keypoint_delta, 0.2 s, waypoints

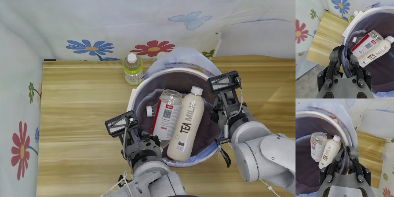R 183 908 221, -19 73 65, 96 0 29, 5. L -28 915 137, -22 75 63, 91 -7 40, 7. Camera 1283, 0 97 24, 100 0 0

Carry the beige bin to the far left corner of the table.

R470503498493501494483501494 L475500486480498495494497498
